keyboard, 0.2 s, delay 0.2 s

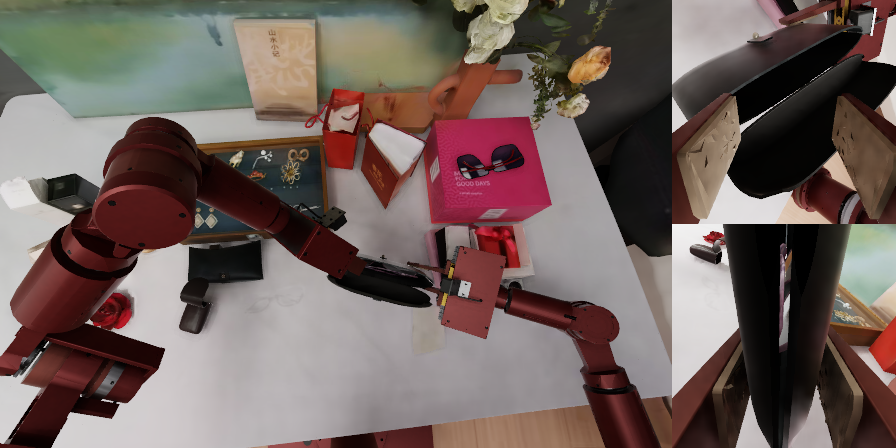R 141 556 93, -92 24 32, 24 -32 92, 25. L 15 446 97, 61 78 -17, 59 -58 -56, 42. Camera 683, 0 95 33, 100 0 0

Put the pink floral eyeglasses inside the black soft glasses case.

R> x11 L> a7 r3 i1 q1 l2
